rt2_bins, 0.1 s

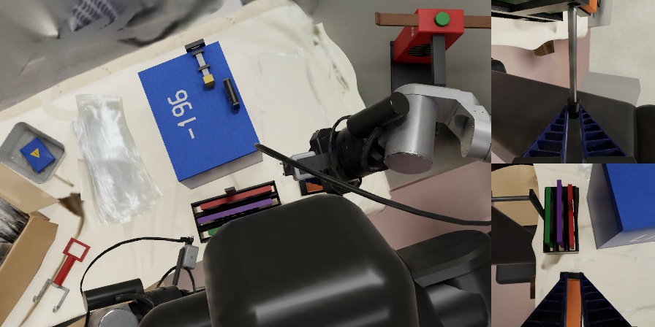R 228 -137 147, 2 54 -84, 100 -4 0, 18. L 46 14 111, -3 -89 -46, -2 -46 89, 17. Camera 125 9 1110, 16 -5 -99, -30 -95 0

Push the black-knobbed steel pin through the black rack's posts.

0 128 128 128 128 128 128 213 130 128 128 128 128 128 255
